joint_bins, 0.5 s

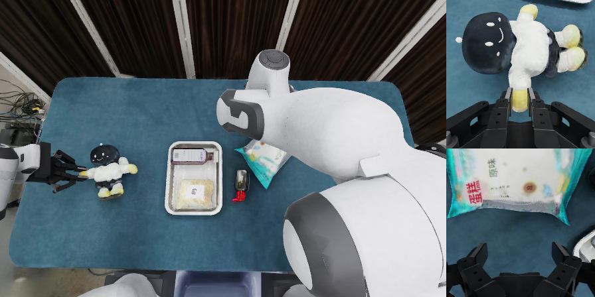R joints 27 24 -10 -120 12 146 90, 565 -74 86, 2 6 -100, -80 60 2, 85. L joints 27 12 15 -142 -43 129 105, 351 457 75, 15 -51 -85, -96 -28 0, 19. Camera 161 0 868, 36 1 -93, 6 -100 1

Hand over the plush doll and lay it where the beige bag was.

131 139 123 142 124 120 143 255 130 145 126 133 117 135 141 1
